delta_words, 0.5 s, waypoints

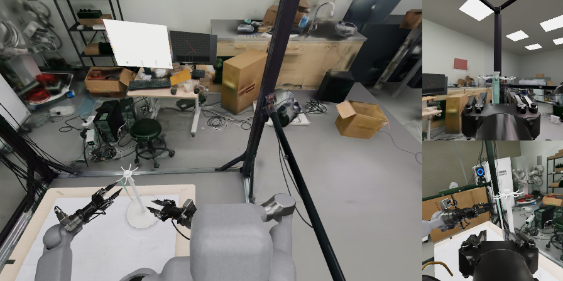R -252 872 423, -88 26 39, 44 17 88, 33. L -422 872 511, 69 -19 70, 71 -2 -71, 45. Camera 1249, 2 73 68, 100 -2 0

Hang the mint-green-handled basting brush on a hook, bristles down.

R right 0 tipaway 0 open 1 L left 33 up 26 near 29 ccw 1 open 1
